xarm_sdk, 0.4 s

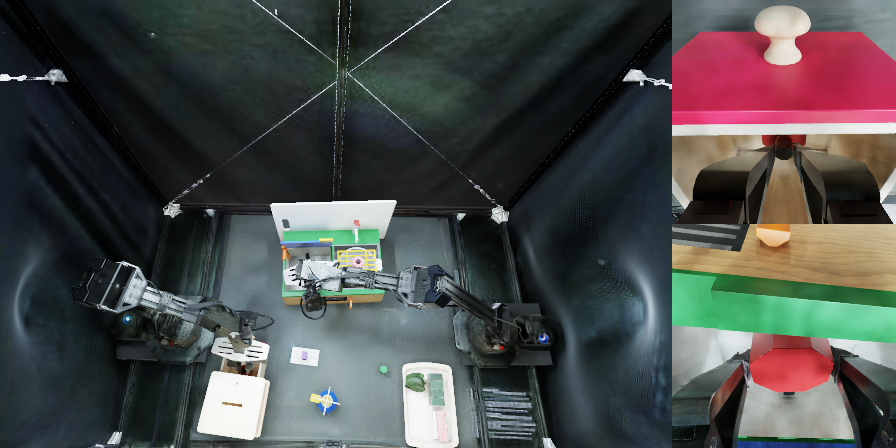R 174 82 64, 26 3 -97, -19 98 -2, 56. L -118 260 60, -34 3 -94, -11 -99 1, 13. Camera -219 17 1239, 44 -1 -90, 1 -100 2
right.set_servo_cartesian([174.3, 81.7, 64.4, -179.0, 15.0, -168.9])
right.set_gripper_position(722)
left.set_servo_cartesian([-118.2, 259.9, 60.3, 179.7, 19.8, -6.4])
left.set_gripper_position(173)

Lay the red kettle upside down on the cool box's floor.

right.set_servo_cartesian([170.5, 84.0, 65.0, -179.3, 15.0, -173.2])
right.set_gripper_position(198)
left.set_servo_cartesian([-122.0, 261.8, 53.8, 179.6, 19.8, -7.4])
left.set_gripper_position(379)
